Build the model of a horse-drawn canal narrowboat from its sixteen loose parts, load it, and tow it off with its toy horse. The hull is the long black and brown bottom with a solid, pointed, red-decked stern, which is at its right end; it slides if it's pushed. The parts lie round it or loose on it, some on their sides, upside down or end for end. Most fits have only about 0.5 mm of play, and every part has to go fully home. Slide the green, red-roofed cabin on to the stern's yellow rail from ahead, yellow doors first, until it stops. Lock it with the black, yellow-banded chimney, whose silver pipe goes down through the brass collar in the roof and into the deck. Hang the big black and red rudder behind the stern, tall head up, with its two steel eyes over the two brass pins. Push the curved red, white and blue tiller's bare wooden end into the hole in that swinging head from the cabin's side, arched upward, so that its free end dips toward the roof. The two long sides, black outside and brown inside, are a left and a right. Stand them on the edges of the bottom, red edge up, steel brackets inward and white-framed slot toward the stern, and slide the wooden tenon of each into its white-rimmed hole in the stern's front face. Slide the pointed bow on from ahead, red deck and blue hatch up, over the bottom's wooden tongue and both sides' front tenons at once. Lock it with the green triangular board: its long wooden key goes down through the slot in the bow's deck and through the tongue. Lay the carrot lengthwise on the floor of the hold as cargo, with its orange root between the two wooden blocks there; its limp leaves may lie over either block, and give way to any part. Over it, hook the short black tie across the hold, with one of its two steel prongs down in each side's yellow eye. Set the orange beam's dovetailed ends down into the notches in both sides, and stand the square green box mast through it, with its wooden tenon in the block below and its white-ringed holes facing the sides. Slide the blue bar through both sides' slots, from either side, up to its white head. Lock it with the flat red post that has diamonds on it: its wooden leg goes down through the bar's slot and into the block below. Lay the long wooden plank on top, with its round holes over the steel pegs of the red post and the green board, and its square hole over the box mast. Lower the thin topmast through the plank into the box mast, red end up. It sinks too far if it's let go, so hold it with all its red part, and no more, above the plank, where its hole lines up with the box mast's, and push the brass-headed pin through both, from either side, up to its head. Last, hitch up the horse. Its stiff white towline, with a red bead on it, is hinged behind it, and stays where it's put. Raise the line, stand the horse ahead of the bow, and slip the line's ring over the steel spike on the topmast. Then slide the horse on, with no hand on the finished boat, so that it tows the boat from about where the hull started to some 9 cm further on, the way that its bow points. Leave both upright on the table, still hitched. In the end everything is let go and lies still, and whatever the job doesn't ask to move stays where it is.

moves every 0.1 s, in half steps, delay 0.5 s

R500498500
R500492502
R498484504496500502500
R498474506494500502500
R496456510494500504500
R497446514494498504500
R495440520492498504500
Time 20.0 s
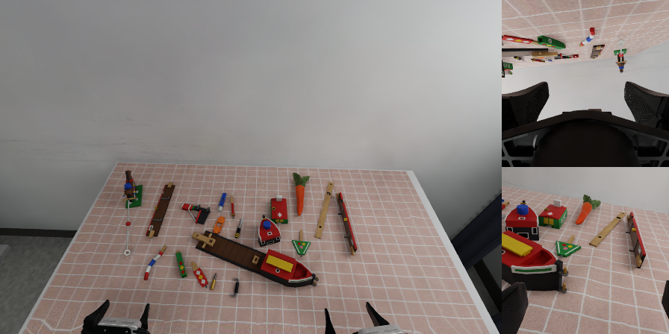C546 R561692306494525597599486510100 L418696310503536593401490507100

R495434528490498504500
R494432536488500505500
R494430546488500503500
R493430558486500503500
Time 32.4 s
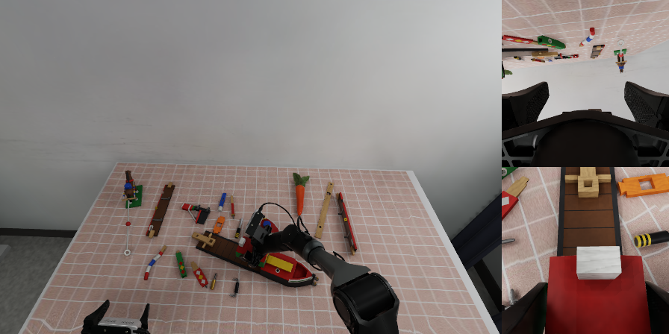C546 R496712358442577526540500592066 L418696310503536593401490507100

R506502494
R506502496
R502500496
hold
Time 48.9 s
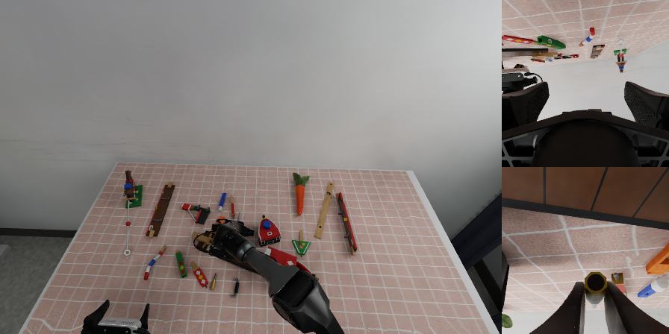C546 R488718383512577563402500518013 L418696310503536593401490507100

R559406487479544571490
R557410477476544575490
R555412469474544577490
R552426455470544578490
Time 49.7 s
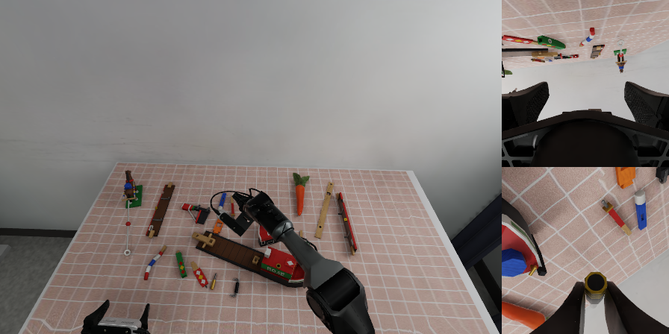C546 R501690382488583554426456551013 L418696310503536593401490507100

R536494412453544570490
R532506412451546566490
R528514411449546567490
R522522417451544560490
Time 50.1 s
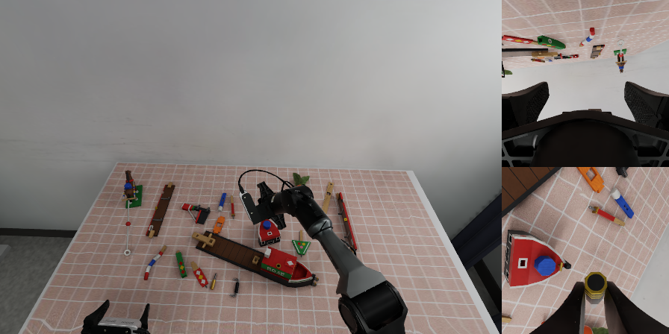C546 R510678373468583546462445574013 L418696310503536593401490507100

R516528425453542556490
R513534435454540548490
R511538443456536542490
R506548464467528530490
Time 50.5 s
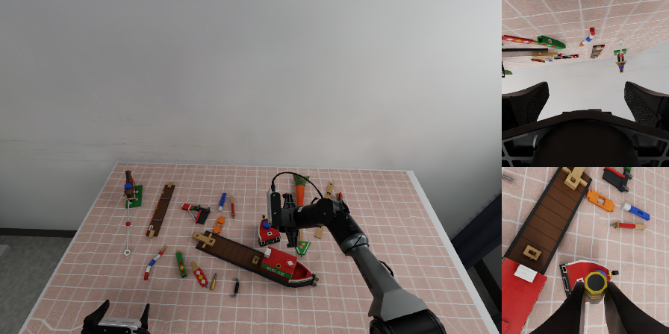C546 R517677357449578536501459591013 L418696310503536593401490507100

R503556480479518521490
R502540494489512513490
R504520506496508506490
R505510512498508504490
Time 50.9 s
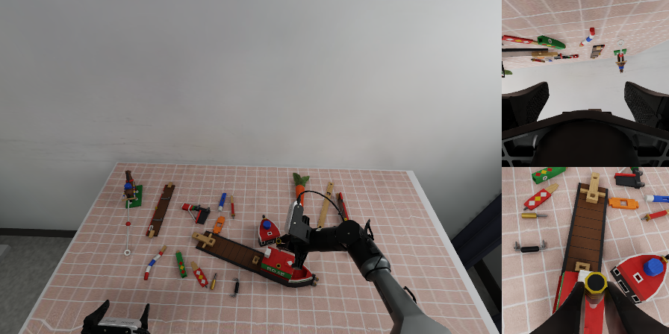C546 R521682344436571530530487595013 L418696310503536593401489507100

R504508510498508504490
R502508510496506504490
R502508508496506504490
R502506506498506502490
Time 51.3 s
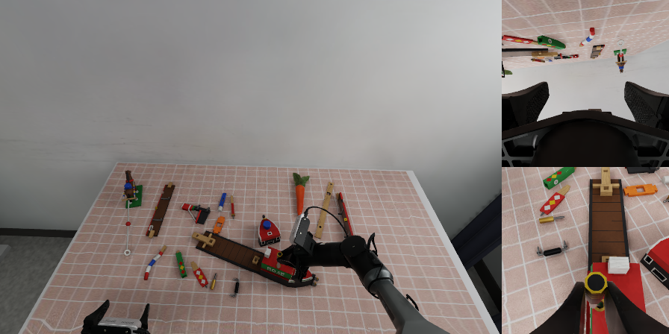C546 R521689338431567527537501593013 L418696310503536593401489507100

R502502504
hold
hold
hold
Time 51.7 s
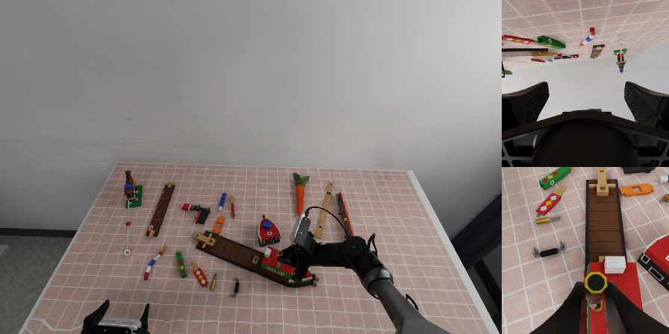C546 R521689339431567528539501592013 L418696310503536593401489507100

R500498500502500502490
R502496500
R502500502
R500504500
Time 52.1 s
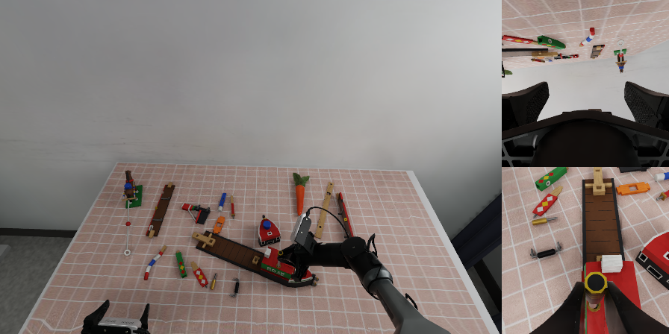C546 R521690340431567529541502591013 L418696310503536593401489507100

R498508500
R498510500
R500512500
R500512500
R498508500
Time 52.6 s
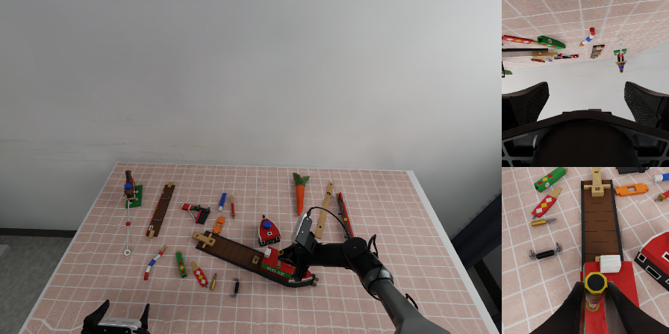C546 R522690340431566530541502591013 L418696310503536593401489507100

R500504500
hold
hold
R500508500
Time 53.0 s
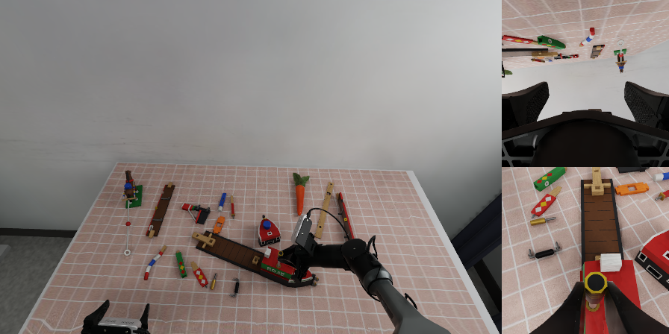C546 R522691340431566530541502591013 L418696310503536593401489507100

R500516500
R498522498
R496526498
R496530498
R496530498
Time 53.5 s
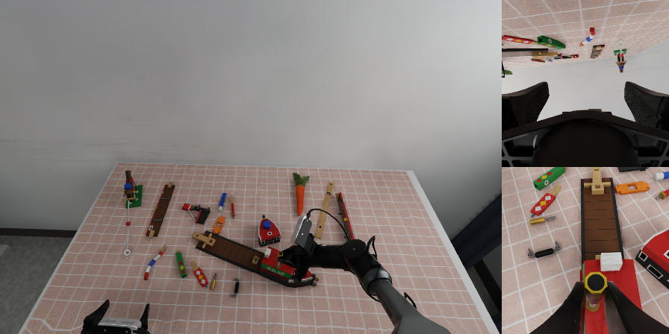C546 R522692340431566530541502591013 L418696310503536593401489507100

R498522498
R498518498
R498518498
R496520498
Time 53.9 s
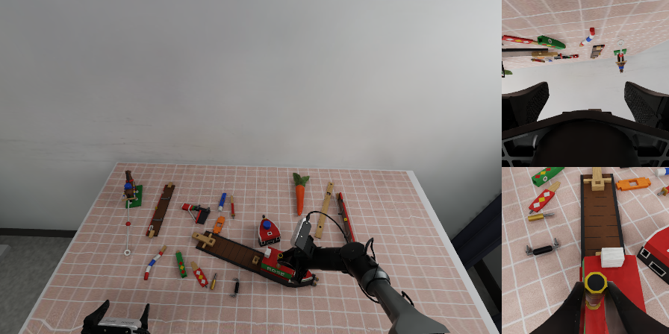C546 R522695340431566530541502591013 L418696310503536593401489507100

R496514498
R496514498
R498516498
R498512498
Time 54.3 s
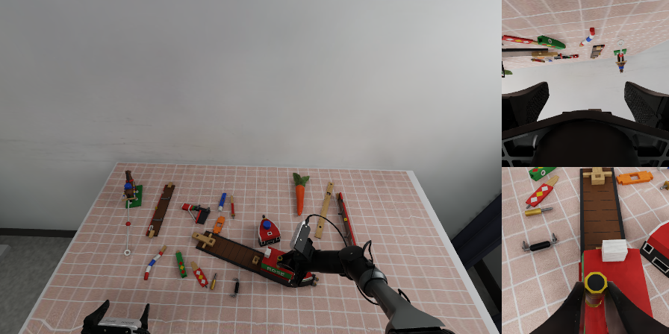C546 R522699340431566530541502591013 L418696310503536593401489507100

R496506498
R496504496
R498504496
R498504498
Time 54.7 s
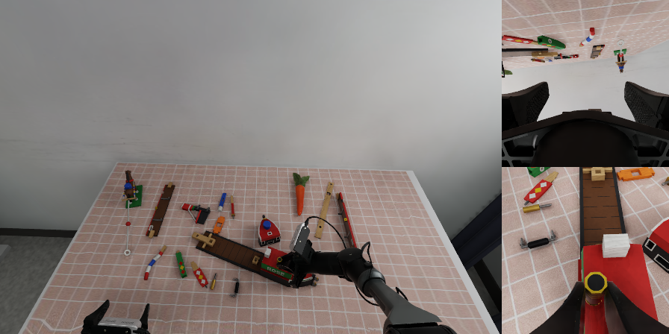C546 R522701340431566530541502591013 L418696310503536593401489507100

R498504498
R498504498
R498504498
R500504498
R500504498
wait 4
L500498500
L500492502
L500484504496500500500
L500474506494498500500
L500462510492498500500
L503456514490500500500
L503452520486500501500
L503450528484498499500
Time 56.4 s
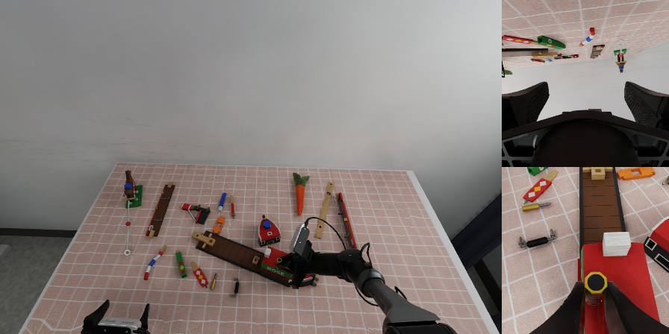C546 R522702340431565531541501591013 L418696310503536593401489507100

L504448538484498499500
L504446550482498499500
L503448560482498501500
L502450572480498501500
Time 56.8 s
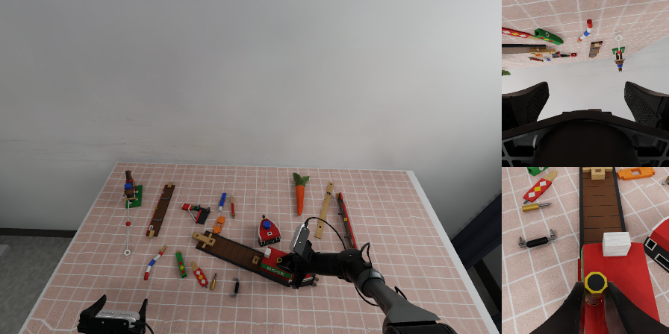C546 R522702340431565531541501591013 L418690312501540592401489507100

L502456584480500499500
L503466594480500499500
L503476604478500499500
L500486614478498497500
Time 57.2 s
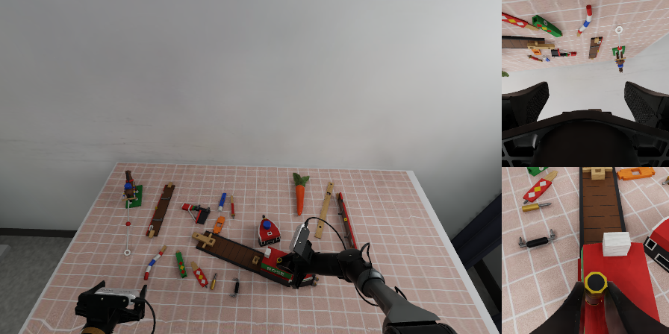C546 R522702340431565531541501591013 L418681318501548588401489507100

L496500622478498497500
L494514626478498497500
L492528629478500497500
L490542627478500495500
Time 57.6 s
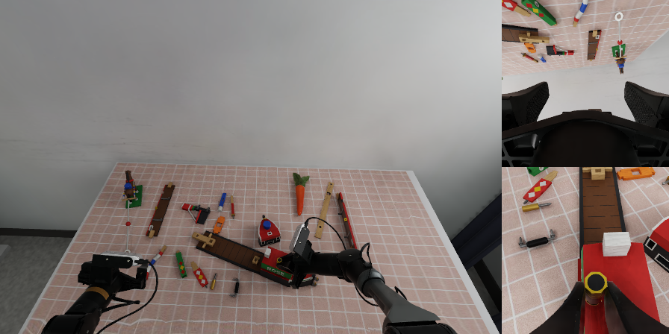C546 R522702340431565531541501591013 L418673332499557582401489507100

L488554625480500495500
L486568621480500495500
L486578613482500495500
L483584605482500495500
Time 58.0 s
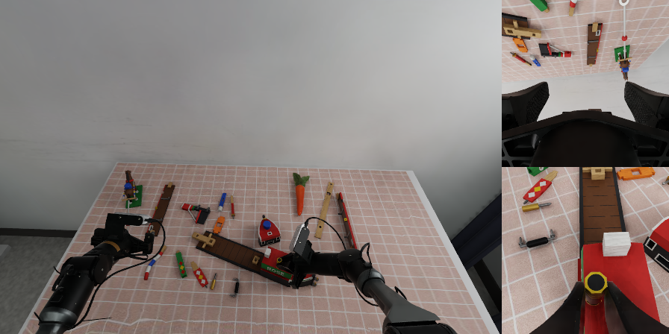C546 R522702340431565531541501591013 L417673353499568574401491507100

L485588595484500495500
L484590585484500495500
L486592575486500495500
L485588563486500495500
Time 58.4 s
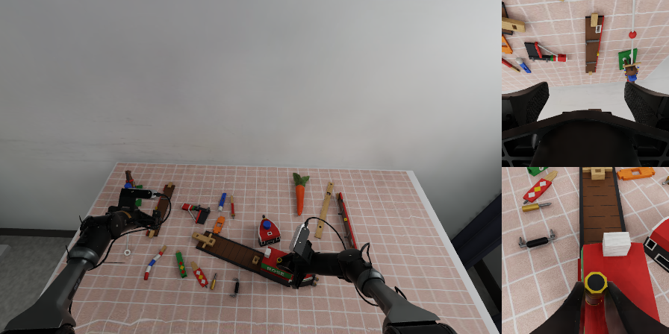C546 R521702340431565531541501591013 L415683374500576565401493508100

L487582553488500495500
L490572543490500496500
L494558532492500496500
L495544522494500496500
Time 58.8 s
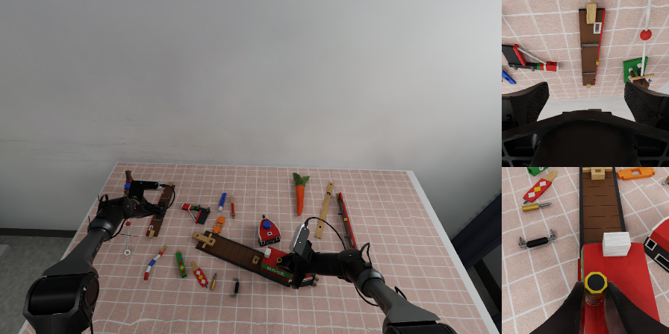C546 R521702340431565531541501591013 L412698390502582558400496508100

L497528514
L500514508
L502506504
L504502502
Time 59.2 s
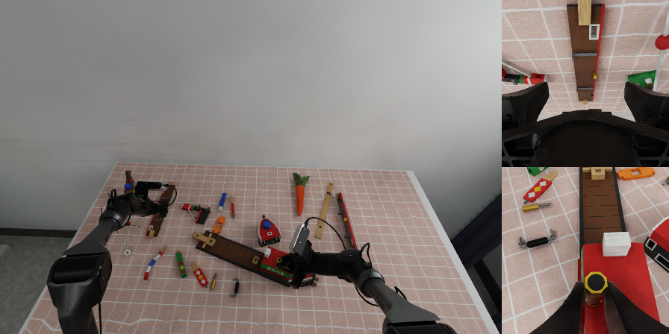C546 R521702340431565531541501591013 L409711398503585552400499508100

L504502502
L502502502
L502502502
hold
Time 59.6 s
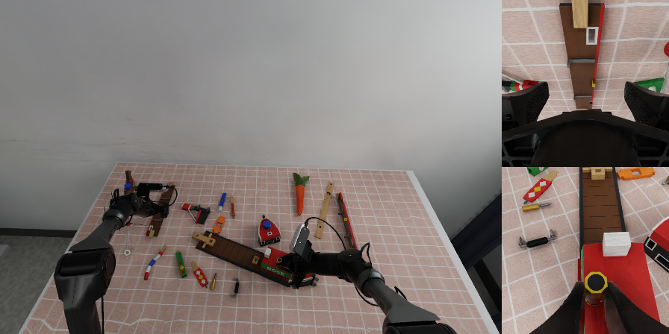C546 R521702340431565531541501591013 L408716400503586550400500507100

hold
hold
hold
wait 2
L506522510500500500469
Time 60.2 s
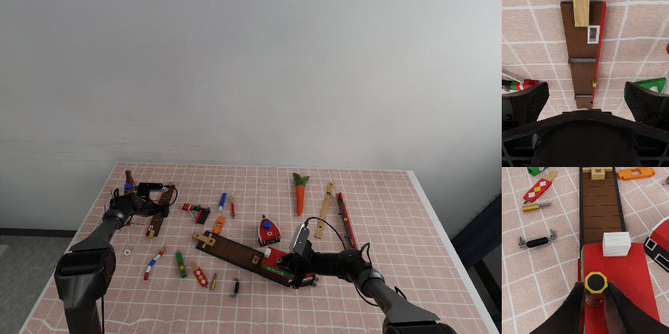C546 R521702340431565531541501591014 L408716401504586550400500508100

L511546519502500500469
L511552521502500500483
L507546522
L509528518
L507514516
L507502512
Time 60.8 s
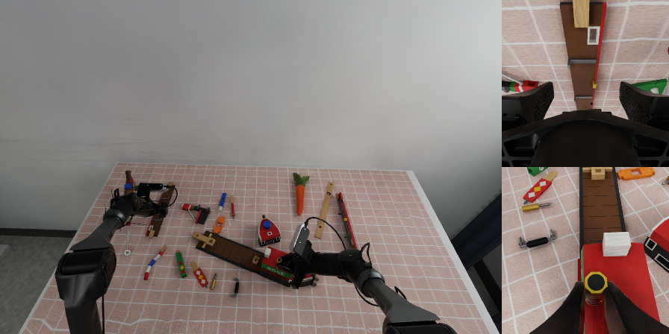C546 R521702340431565531541501591014 L408718401504587550400501507079

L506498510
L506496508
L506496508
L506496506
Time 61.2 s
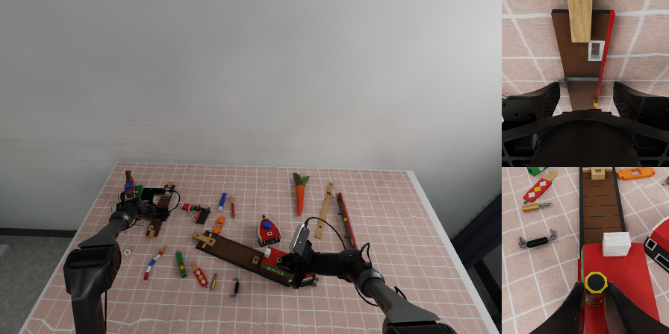C546 R521702340431565531541501591014 L408726403504587549400501507070

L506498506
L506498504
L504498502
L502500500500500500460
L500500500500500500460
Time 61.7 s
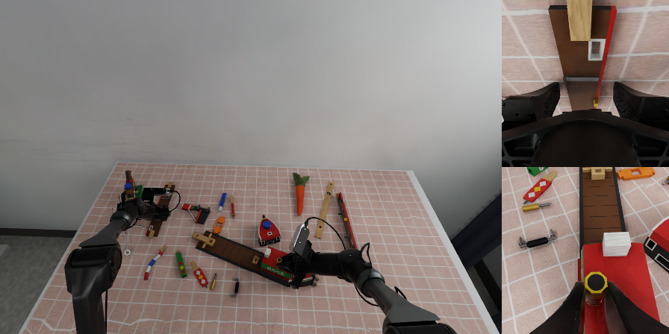C546 R521702340431565531541501591014 L409727404504587549400501507070

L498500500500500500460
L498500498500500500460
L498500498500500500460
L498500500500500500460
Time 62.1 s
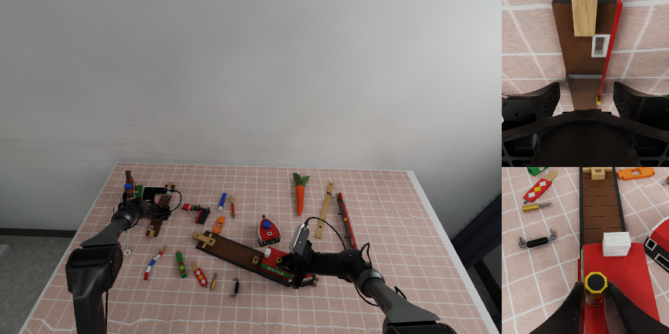C546 R521702340431565531541501591014 L409726405504586550400500507062

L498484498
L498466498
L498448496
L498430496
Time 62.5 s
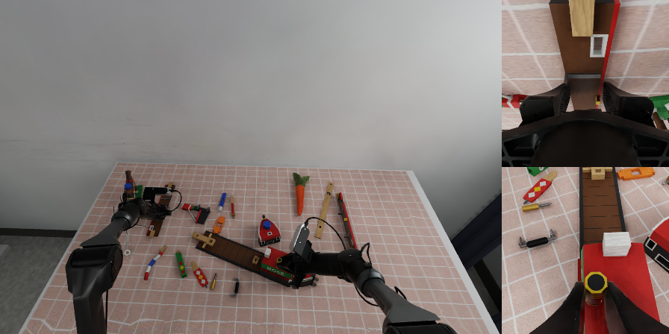C546 R521702340431565531541501591014 L409726405504586551400500507042

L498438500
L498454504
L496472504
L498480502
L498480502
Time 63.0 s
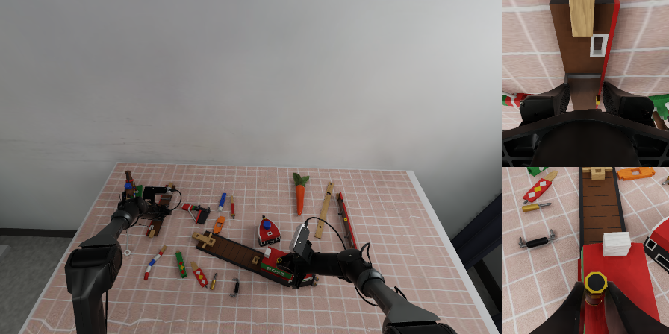C546 R521702340431565531541501591014 L410724404505587549400501508042

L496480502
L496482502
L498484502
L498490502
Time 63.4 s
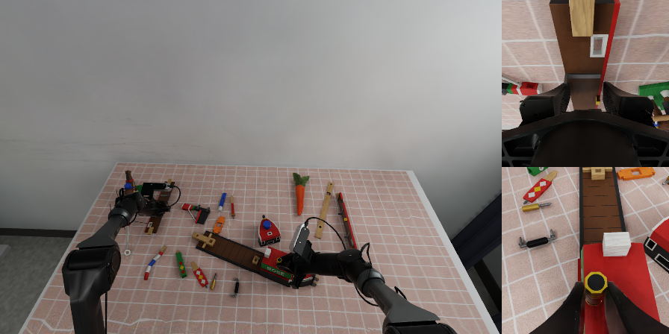C546 R521702340431565531541501591014 L410720404505587549400501508042

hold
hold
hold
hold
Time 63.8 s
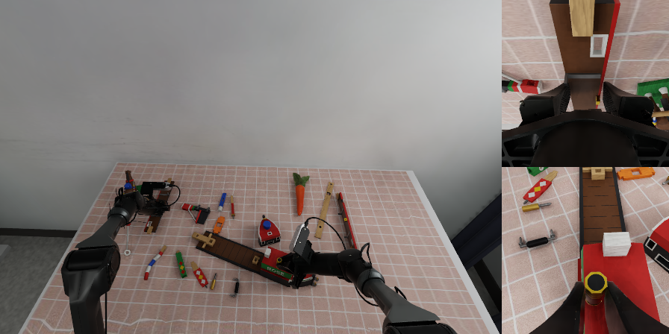C546 R521702340431565531541501591014 L410718404505587550400501508042

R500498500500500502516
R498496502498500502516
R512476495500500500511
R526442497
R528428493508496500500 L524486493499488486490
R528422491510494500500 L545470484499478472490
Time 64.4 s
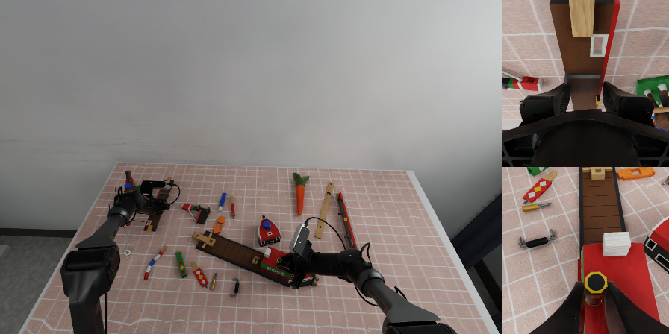C546 R521702340431566531541501591015 L410717404504586550400500508042

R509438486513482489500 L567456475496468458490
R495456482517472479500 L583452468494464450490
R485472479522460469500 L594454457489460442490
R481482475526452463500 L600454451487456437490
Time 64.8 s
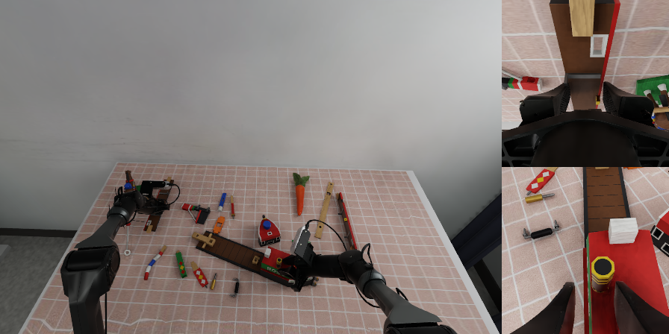C546 R524702337432568528541503591028 L410717404504586550400501507042

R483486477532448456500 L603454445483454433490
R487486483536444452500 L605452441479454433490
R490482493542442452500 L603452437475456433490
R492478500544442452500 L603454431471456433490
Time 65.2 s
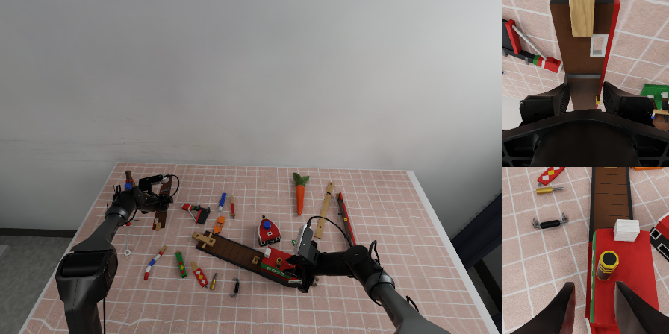C546 R525698334436573524532496595028 L418709401513585551403521489042

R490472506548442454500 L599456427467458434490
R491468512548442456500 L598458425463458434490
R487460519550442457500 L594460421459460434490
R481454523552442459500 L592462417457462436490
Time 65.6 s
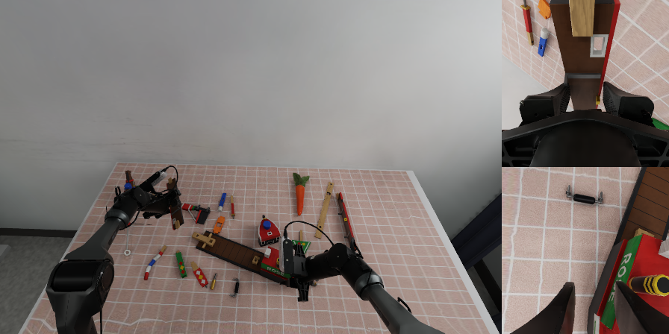C546 R522701328449585514496481598028 L434699393528581550423551462043

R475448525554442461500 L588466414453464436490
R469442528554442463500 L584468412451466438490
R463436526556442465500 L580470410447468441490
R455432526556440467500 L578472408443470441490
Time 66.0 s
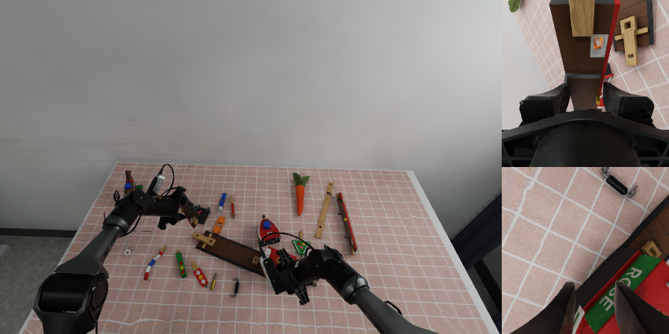C546 R520702326468593518455468584028 L449690382544576547458564436043

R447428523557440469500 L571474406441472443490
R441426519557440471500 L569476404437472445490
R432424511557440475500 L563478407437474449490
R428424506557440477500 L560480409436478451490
